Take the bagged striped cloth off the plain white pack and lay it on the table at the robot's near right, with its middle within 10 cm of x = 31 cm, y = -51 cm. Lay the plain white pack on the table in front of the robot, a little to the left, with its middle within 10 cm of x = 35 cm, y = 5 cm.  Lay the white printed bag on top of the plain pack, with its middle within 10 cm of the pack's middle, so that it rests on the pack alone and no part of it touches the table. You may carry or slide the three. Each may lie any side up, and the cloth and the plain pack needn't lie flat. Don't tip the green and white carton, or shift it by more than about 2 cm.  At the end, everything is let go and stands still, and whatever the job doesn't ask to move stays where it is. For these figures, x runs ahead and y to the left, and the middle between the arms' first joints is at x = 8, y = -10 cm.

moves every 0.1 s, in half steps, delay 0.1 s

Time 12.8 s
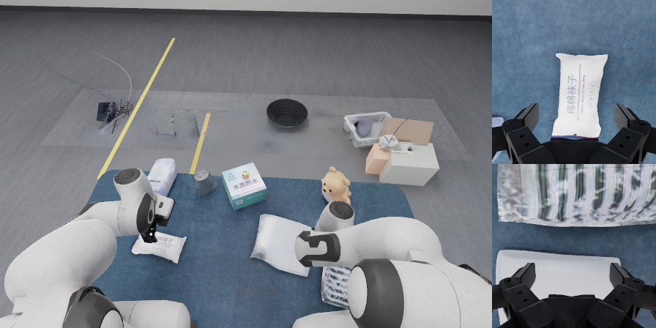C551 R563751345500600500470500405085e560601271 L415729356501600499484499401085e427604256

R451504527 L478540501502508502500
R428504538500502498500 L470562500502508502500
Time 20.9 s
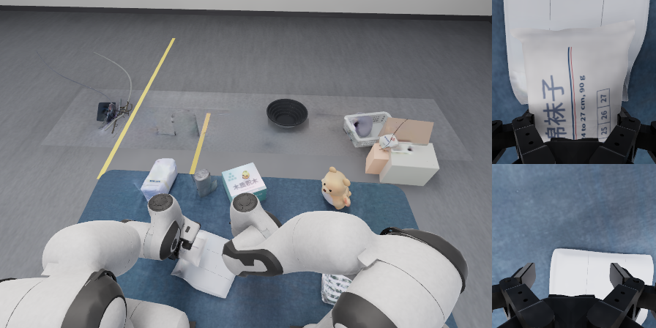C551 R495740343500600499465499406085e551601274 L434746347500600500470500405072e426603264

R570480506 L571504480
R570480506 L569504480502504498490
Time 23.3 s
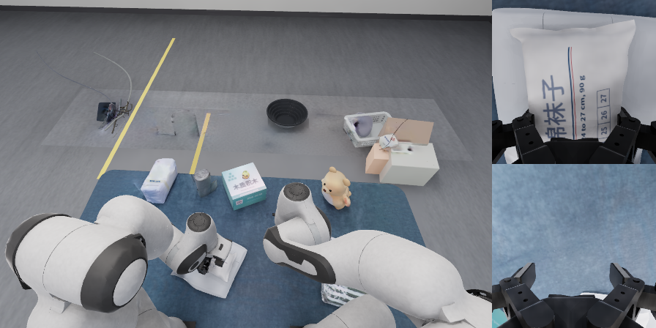C551 R529730345500600500466500406085e568603254 L461760338500600501465501406075e430603286

L500494500498500500508
L500472500
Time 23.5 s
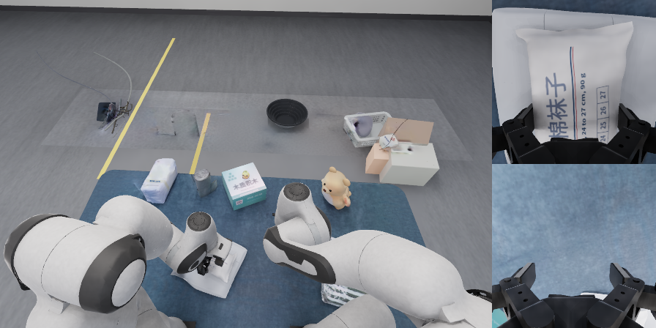C551 R529730345500600500466500406085e568603254 L461759338500600500465500406085e429603285

L500454500
L494424500
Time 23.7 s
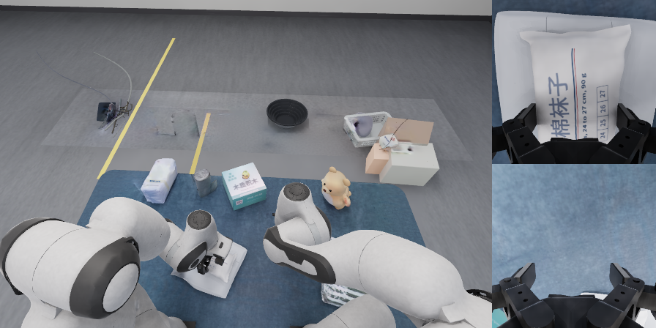C551 R529730345500600500466500406085e568603254 L462756338500600500465500406085e425603282

L490412499
L478408501
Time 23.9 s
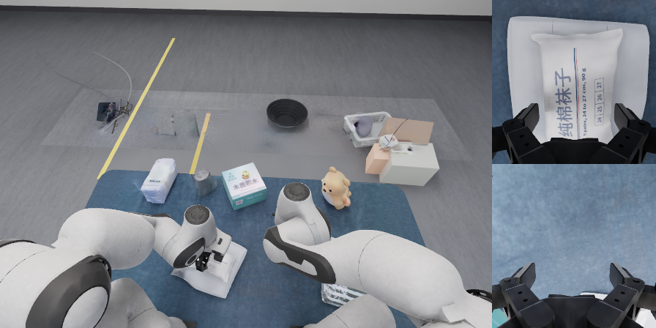C551 R529730345500600500466500406085e568603254 L461751339501600500465500406085e419603275

L466414506
L466438508
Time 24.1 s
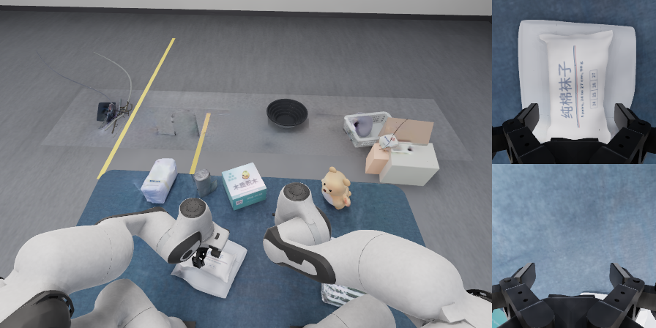C551 R529730345500600500466500406085e568603254 L460741339501600500465500406085e408606263

L476454505
L490482501
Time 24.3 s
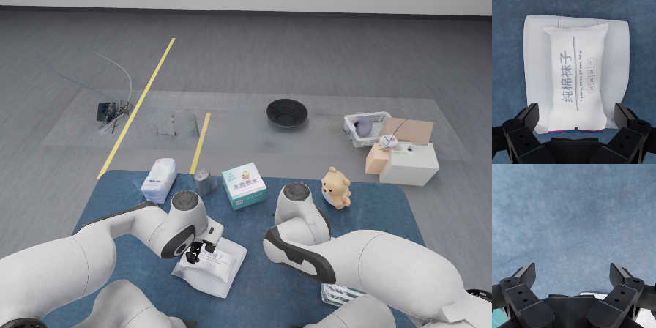C551 R529730345500600500466500406085e568603254 L456732340501600500465500406085e401610253

L496494500
hold
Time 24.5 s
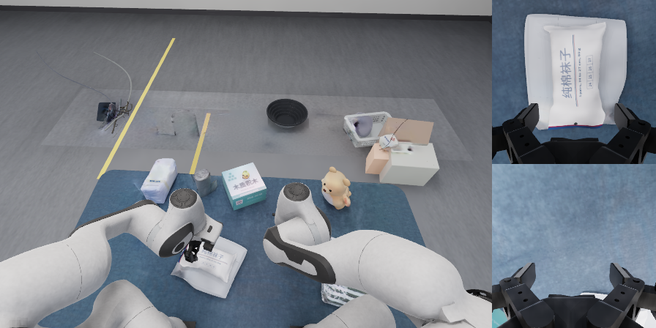C551 R529730345500600500466500406085e568603254 L455731340500600500465500406085e400611251

hold
hold
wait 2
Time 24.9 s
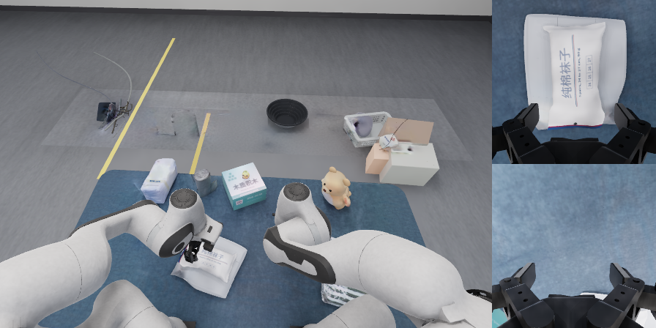C551 R529730345500600500466500406085e568603254 L455731340500600500465500406085e400611251

hold
hold
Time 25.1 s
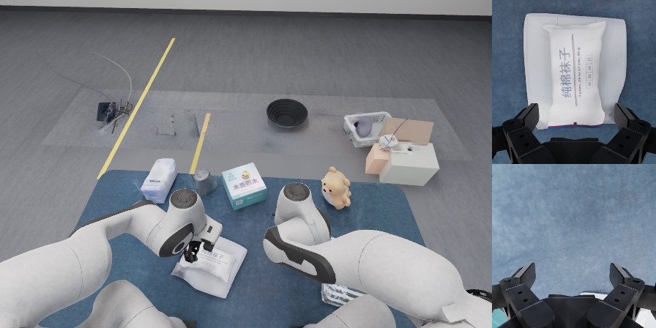C551 R529730345500600500466500406085e568603254 L455731340500600500465500406085e400611251

hold
hold
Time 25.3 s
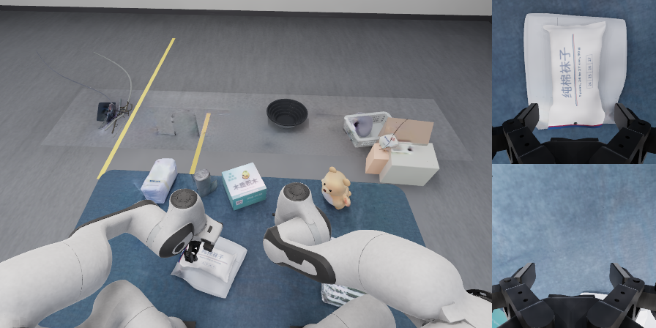C551 R529730345500600500466500406085e568603254 L455731340500600500465500406085e400611251

hold
hold
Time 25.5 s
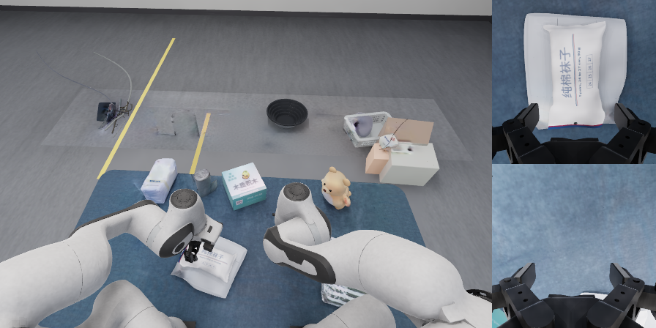C551 R529730345500600500466500406085e568603254 L455731340500600500465500406085e400611251

hold
hold
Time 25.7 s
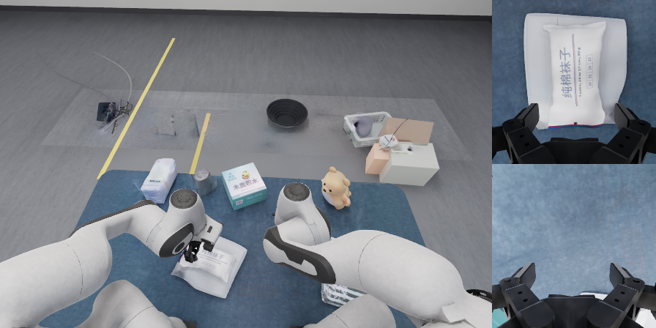C551 R529730345500600500466500406085e568603254 L455731340500600500465500406085e400611251

hold
hold
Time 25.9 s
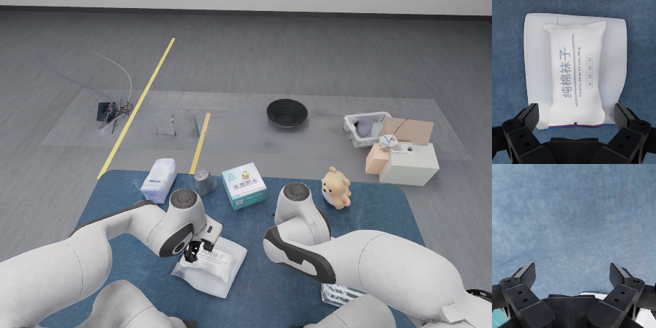C551 R529730345500600500466500406085e568603254 L455731340500600500465500406085e400611251

done
